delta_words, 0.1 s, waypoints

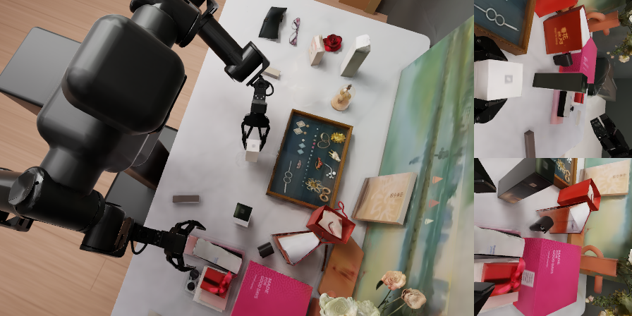R -107 1017 -14, 77 60 -19, -23 -1 -97, 107. L 55 1055 328, -11 49 -87, -99 -1 12, 43. Camera 1198, 0 96 26, 100 0 0

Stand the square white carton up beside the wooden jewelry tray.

L left 1 up 2 near 4 ccw 9 close 43
